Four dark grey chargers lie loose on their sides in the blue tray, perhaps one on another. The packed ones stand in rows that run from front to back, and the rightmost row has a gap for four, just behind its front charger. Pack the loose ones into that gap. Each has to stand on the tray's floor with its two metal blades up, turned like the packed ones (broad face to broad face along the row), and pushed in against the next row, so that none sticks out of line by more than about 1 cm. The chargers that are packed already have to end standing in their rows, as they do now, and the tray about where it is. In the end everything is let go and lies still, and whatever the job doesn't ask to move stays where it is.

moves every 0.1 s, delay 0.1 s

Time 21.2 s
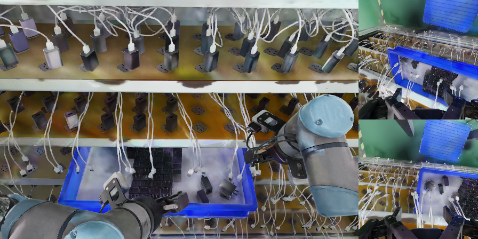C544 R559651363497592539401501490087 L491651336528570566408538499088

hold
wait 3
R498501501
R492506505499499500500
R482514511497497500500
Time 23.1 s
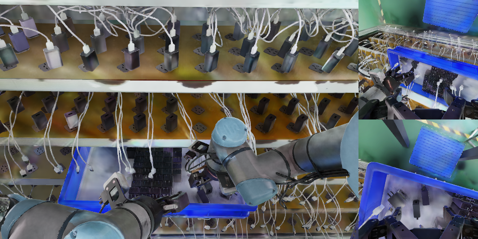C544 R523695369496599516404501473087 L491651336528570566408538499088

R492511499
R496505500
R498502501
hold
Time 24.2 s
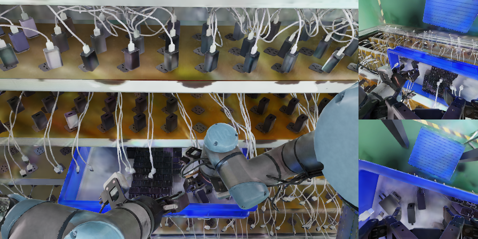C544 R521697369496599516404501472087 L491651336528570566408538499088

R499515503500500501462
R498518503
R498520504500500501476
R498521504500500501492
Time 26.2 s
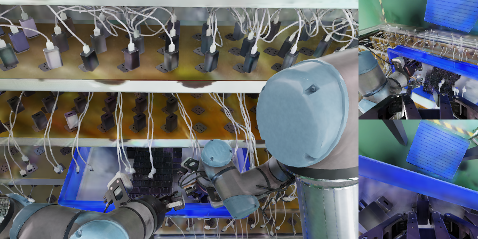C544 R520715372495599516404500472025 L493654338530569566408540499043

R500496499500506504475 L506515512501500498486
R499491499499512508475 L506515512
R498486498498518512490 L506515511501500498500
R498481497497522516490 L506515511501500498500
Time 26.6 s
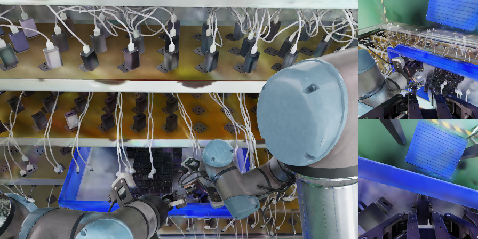C544 R520715372492598516403496477025 L495658341531568567409542500028

R496479497497524518490 L506515511502500497500
R496478496496526520490 L506515512502499497500
R495477496496526521490 L506514512502499497500
R494477496495526521490 L506514512502499497500
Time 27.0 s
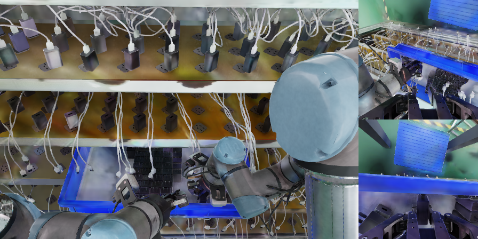C544 R519710371481597516402481498025 L496661344532566568410544500028

R494476496494525522490 L506514512
R494476496493524522490 L505515512501500497500
R493476496491523522490 L505515512
R493476496490523522490 L505515512501500497500
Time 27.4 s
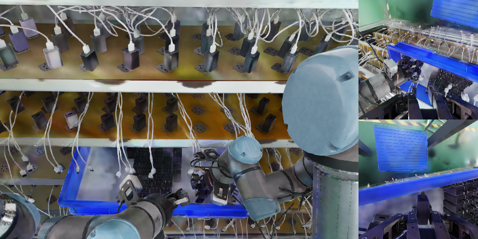C544 R517705370467593517409464519025 L498664347534564569411546500028

R493477495489522523490 L506515511
R493477495488522523490 L506515511501500497500
R494482496490516517490 L504512508
R494483496489515517490 L505511508
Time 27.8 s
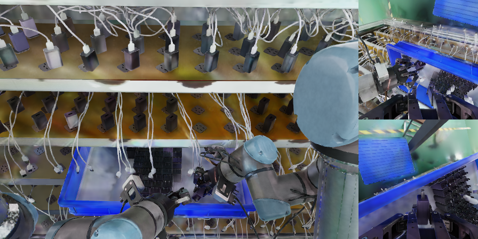C544 R515699369453587516422451539025 L499667349535563569413549500028

R494483496489515516490 L504511508501500498500
R495486497490512513490 L504509507
R495486497489513513490 L504509507
R495486497489512513490 L504509507
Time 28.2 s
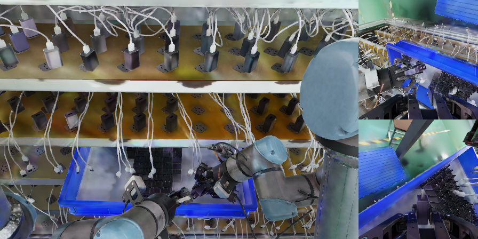C544 R514696369444582514433446551025 L500670351536562569413550501028

R495487496488512513490 L504509507501500499500
R495487496488512513490 L504509507
R495488496488511512490 L504509507501500499500
R496489496489510511490 L504509507
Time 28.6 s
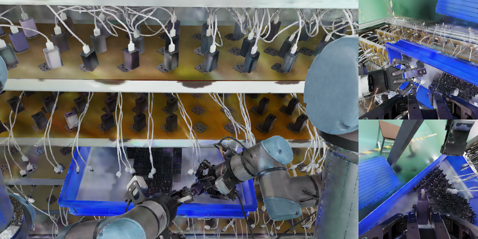C544 R513693368436576513446445564025 L502672353537561570414551501028

R496490496490509510490 L504508506501500499500
R496491496490509509490 L503507505
R496493497491508508490 L503506505
R497494497491507507490 L503506504500500499500
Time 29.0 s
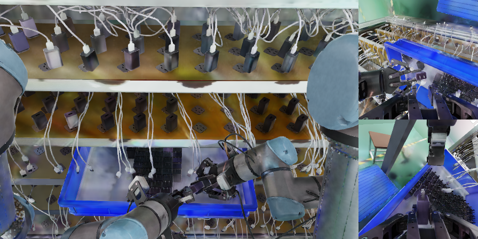C544 R512691368432572512454446571025 L502673354537561570414551501028

R497495497492507506490 L502505504
R497495497493506506490 L502505504
R498496497493506505490 L502505503
R498496498494505504490 L502504503
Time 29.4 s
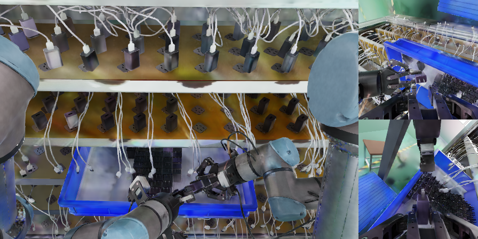C544 R511689367429569511461448576025 L503674355538560570415552501028

R498497498495504504490 L502504502500500499500
R498497497495504504490 L502504502
R498498497495503503490 L501504502
R498498497495504503490 L501504503
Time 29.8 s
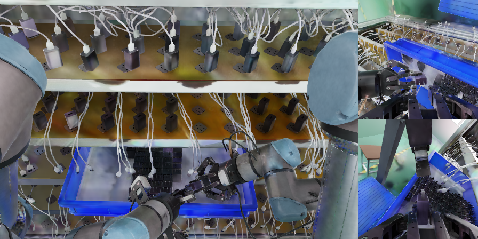C544 R511689367427568511466450580025 L503675356538560570415553501028

R498498497495504503490 L501504503
R497498497495504503490 L501504503
R497498497496504503490 L502504502
R497498497496503503490 L502504502
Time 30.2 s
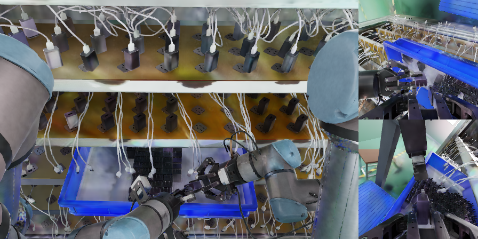C544 R510688366426566510469452582025 L504676356538560570415553501028

R498498497496503503490 L502504502
R498498498496503503490 L501503502
R499498498497502502490 L501502502
R499499499 L500502501
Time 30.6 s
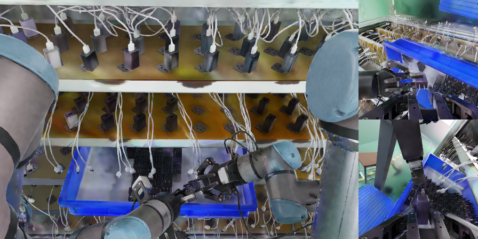C544 R509688366424565510472454584025 L504676357538560570415553501028

hold
hold
hold
hold
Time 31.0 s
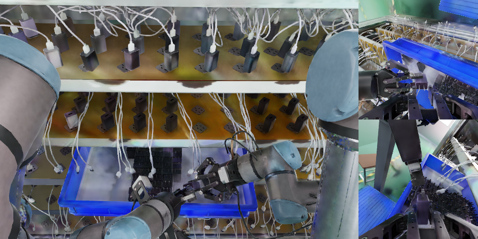C544 R509688366424564510473455585025 L504677357538560570415553501028

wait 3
L501501503499500499500
L502502505498501499500
L503503507497502499500
L503503507497502499500
L502503507497502499500
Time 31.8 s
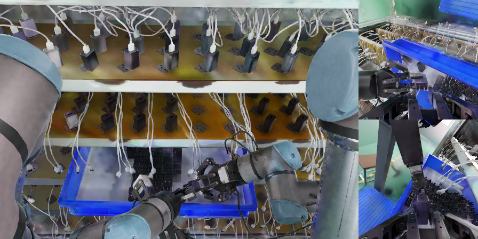C544 R509688366424564510473455585025 L504677358539561569415553501028

L502503507497501499500
L502503507
L502503506498501499500
L502503506
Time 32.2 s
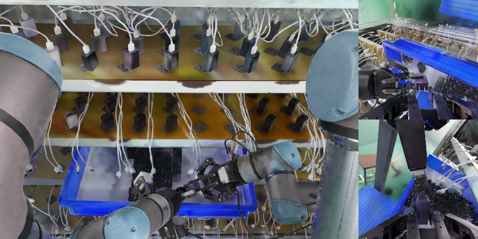C544 R509688366424564510473455585025 L505678360540562567416554501028

L502503505
L501502504498501499500
L501502504
L501502504
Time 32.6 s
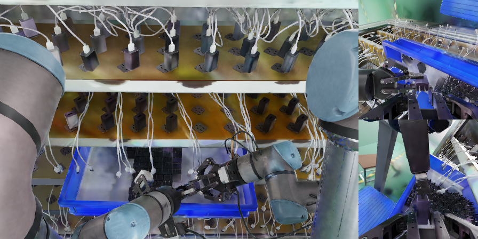C544 R509688366424564510473455585025 L505679361541563566416554501028

L502502504
L502502503
L502502503
L502502503
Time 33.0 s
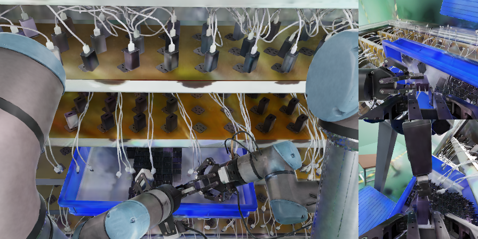C544 R509688366424564510473455585025 L506679362542563565416555500028

L501502503
L501502503
L501503503
L502503503
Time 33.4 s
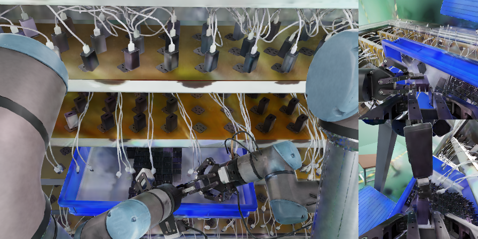C544 R509688366424564510473455585025 L506680362542563565416555500028

L502502503
L501502502501500500472
L501501502501500500472
L500500501500500500472
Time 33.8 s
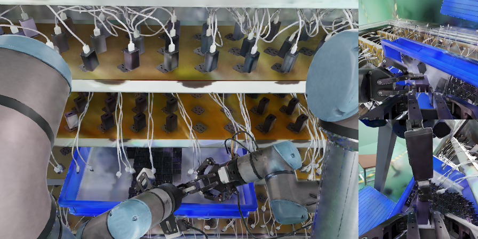C544 R509688366424564510473455585025 L506681363542563565416555501028

hold
L500500500500500500481
L500500500500500500485
L500500500500500500485
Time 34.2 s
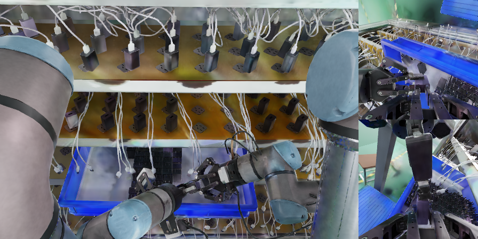C544 R509688366424564510473455585025 L506681363542563566416555501015

R500500499500500500516 L500500500500500500485
R500499499500500500516
R503497499500500500516
R506495499500500500516
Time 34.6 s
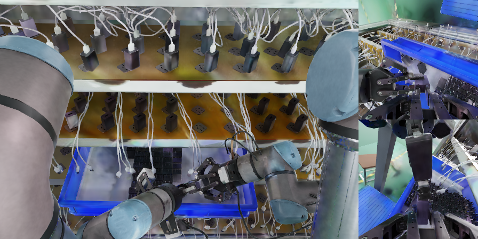C544 R509687366424564510473455585028 L506681363542563566416555501015

R510492498500500500513
R514490498
R515489498502497498500
R516489498505494496500
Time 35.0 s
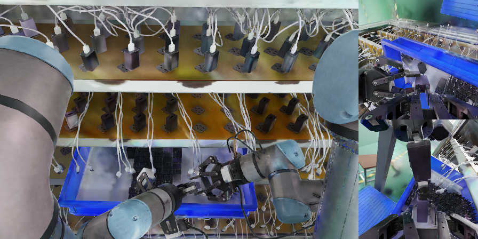C544 R512685365424564510473455585040 L506681363542563566416555501015

R516492499509489492500 L500502500499500502490
R517495500513485488500 L501504501498500503490
R517498502515482486500 L502507502496501504490
R518500504517480484500 L503508503495502505490
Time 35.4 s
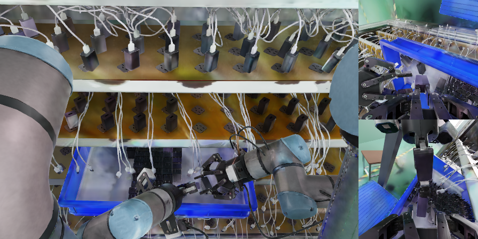C544 R515683365428569508462451578040 L506682363541564565415553500015

R518501505518478483511 L504510503494502507490
R519502505518478483511 L504511504493503508490
R519503506518478482511 L504512504492503509490
R519503506518478482511 L504512504491503510490
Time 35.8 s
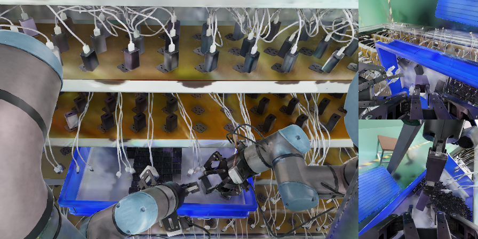C544 R520684366437577507442447562049 L507684364538570561412548499015

R520504507518478482500 L505512504491503511490
R520504507518478482500 L505512505490503511490
R521504507518478482500 L505512505490504511490
R521504508518478482500 L505512505489504511490
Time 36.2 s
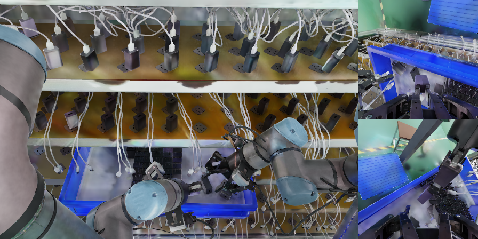C544 R524685368447585509425449542051 L508688365532578554408539498015

R521504508517478482500 L504512505489504512490
R521504508517477481500 L504512505489504512490
R521504509517477481500 L504512505489504512490
R521505509517477481500 L504511505489504512490
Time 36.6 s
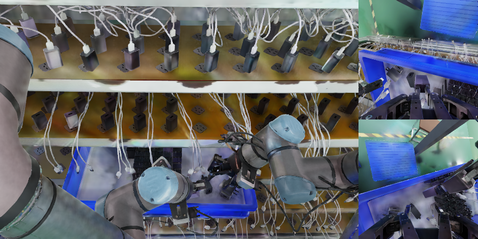C544 R529686369459590513412457520051 L509691366525585545404530498015

R522505509517478481500 L504511504489504512490
R522505509517478481500 L504511504489504513490
R522505509517478481500 L503512504488504513490
R522505508516478481500 L502513504488504513490
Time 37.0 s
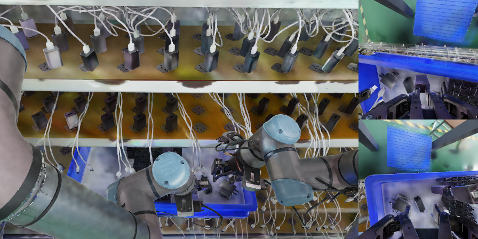C544 R534687372470593519405470497051 L510694367518591537402519499015

R523506508516478481500 L501514503488504514490
R523506508516478481500 L500514503488504513490
R523506508515478481500 L498514502489504513490
R523506508515478482500 L497514502489504512490
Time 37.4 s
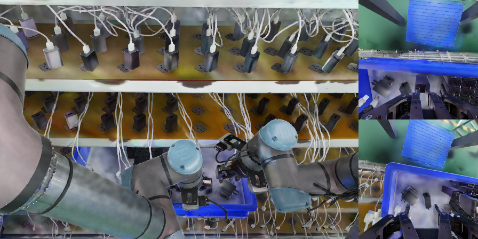C544 R540688374481594528404487477051 L510697368508596527400508501015

R523505508514479482500 L494514501492503509490
R522505507513481484500 L492514501494502506490
R518504506510485487500 L492512501497501504490
R515504505508487489500 L491511500
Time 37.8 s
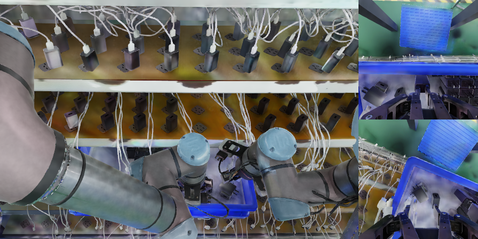C544 R545689376488592536408504460051 L509701368501598521400501503015

R513504504507489491500 L490510500
R512503503506491492500 L490509500
R509503502504494494500 L489508499
R506502501503496496500 L489506499
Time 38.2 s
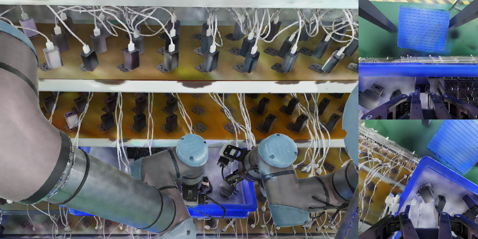C544 R548689377492591541413513453051 L507703368500598520400500503015

R504502500501498498500 L489505499
R502502500 L489504499
R502502499 L490503500
R501502499 L491502500
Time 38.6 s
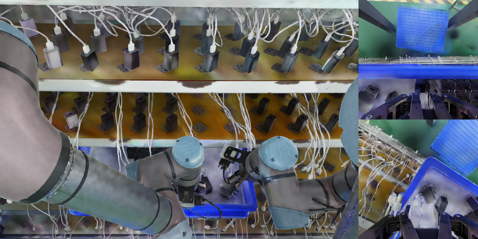C544 R548689377492591542414515452051 L504704368500598520400499503016

R501501499 L492501500
L493500500
L494500499
L494500499
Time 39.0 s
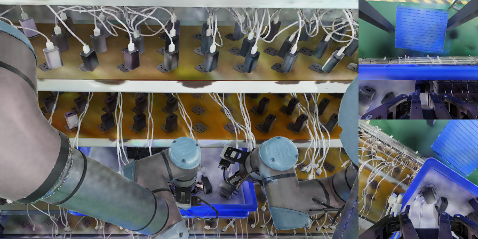C544 R549690377492591542414515452051 L502705368500598520400499503016

L495500499
L495499500
L496499500
L496499500
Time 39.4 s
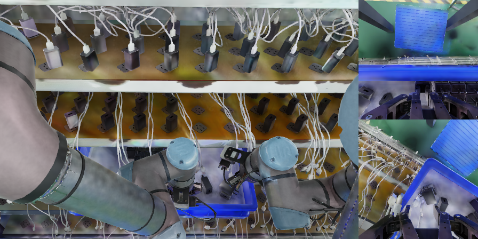C544 R549690377492591541414515451051 L501705368500598520400499503016

L496499500
L496499499
L496499499
L496500499
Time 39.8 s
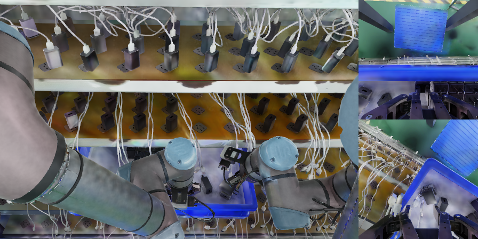C544 R549690377492591541414515451051 L500705368500598520400499503016

L496500499
L496500500
L496499500
L497499500
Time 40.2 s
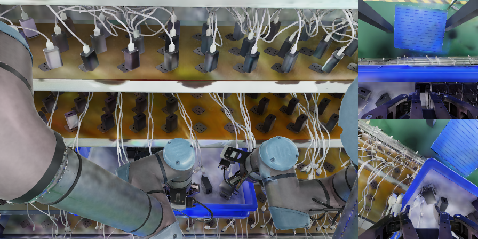C544 R549690377492591541414515452051 L499705368500598520400499503016

L498499500
hold
hold
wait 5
L500500500500500500514
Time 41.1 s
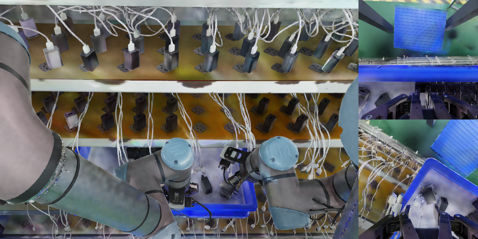C544 R549690377492591541414515452051 L498705368500598520400500503016

L500500500500500500509
L500498500500500500509
L500496500500500500509
L500492500500500500508
